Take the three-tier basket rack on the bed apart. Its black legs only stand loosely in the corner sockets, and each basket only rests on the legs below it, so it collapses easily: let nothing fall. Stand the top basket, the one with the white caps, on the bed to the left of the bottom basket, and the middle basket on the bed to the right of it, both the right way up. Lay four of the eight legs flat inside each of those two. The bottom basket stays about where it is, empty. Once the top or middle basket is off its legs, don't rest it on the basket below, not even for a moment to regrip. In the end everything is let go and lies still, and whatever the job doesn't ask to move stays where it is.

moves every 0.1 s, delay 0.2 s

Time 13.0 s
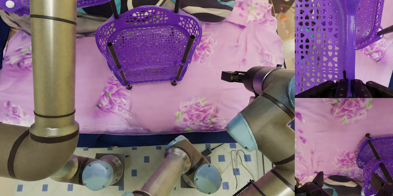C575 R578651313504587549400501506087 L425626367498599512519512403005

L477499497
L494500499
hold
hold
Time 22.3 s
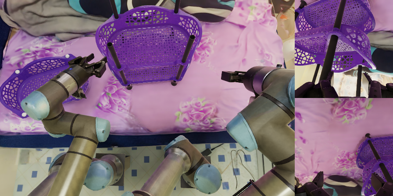C575 R578651313504587549400501506087 L452661339540548578409512540057

L514490492506507503500
L506496496503503501500
hold
hold
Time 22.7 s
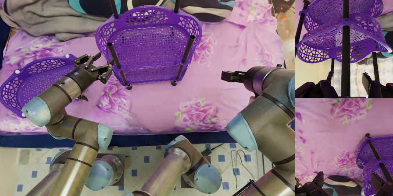C575 R578651313504587549400501506087 L460655334548541578415500552057

hold
hold
L503503505499500500482
L506505510499500500482
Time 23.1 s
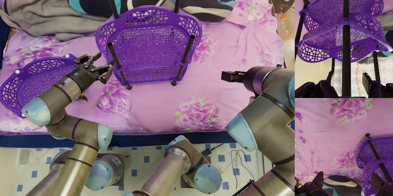C575 R578651313504587549400501506087 L460655334548540578415500553057

L509507513500500500484
L509506513
L509506513
L508506513
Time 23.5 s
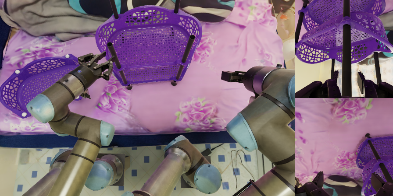C575 R578651313504587549400501506087 L462657337548541578415500553039

L508505513
L505504509
L503502505500500500462
L500499501500500500462
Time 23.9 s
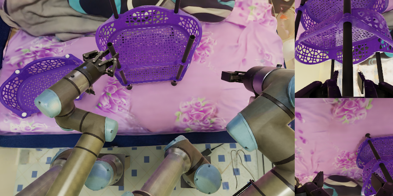C575 R578651313504587549400501506087 L465659342548541578415500553039

L500499501500500500464
L500499500500500500480
L500500500500500500480
L500499500500500500481
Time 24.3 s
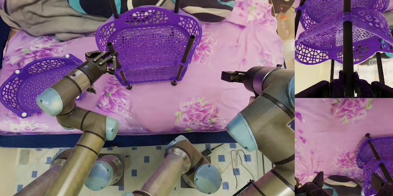C575 R578651313504587549400501506087 L465659343548541578415500553020

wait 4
L500494500
L500488500
L500483500
L500483500
L500483500
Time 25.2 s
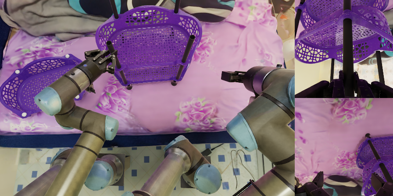C575 R578651313504587549400501506087 L465657343548541578415500553020

L500483500
L500483500
L500484500
L500490500
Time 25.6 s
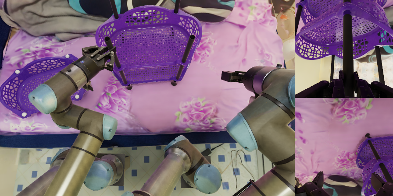C575 R578651313504587549400501506087 L465650343548541578415500553020

L500496500
hold
hold
hold
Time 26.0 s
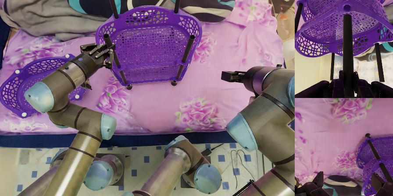C575 R578651313504587549400501506087 L465647343548541578415500553020

L497498504498499499490
L489493515493495497490
L475486530486489494490
L462481542480483490490
L449478546477479487490
L441478544475476485490
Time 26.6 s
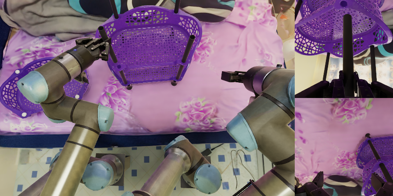C575 R578651313504587549400501506087 L459644349544547577411510545020

L437479538476476485490
L440482530479477486490
L449487521483481488490
L466492512489487492490
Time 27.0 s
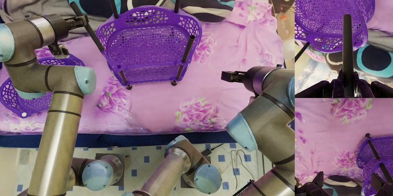C575 R578651313504587549400501506087 L439636365532563571407535511020

L484497505495495496490
L496500501
hold
hold
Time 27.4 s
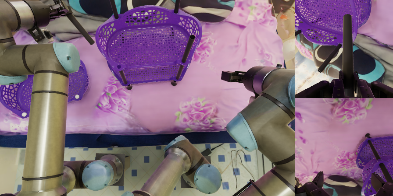C575 R578651313504587549400501506087 L427633369528569567410544492020

hold
L494507504498497499490
L478526512493491495490
L452553522486483489490
L426582526480474483490
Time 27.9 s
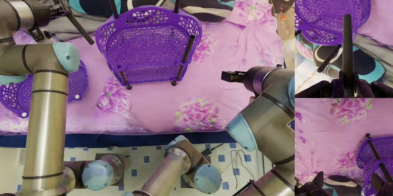C575 R578651313504587549400501506087 L426635370528569566411545490020

L404605523476467479490
L388624511473460475490
L425583503482473483490
L422589491482471482490
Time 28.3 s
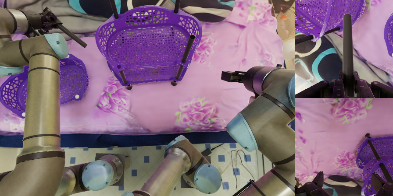C575 R578651313504587549400501506087 L398665378523580556432554450020

L414603478480467480490
L422592479483471482490
L432586470485472483490
L434589461484470482490
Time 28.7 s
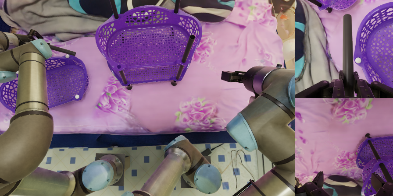C575 R578651313504587549400501506087 L366702374524587543474549417020

L441579464486474484490
L457564466489479486490
L466555468491482488490
L466555466490481489490
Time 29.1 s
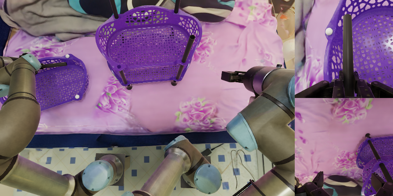C575 R578651313504587549400501506087 L345730362528589536511534407020

L486524485496492495490
L497505496
hold
hold
